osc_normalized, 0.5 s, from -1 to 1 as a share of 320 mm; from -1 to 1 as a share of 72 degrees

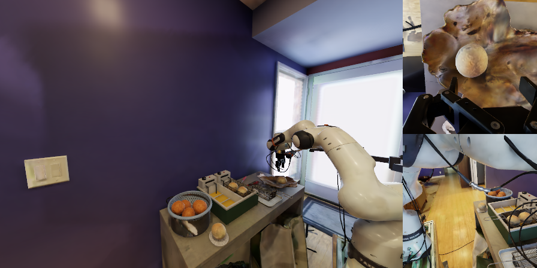R 446 -614 157, -7 -12 -99, 13 98 -13, 87. Camera 135 714 637, 70 -70 -12, -71 -71 -1

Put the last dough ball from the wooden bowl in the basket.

[-0.002, -0.011, -0.002, 0.000, 0.000, 0.001, -1.00]
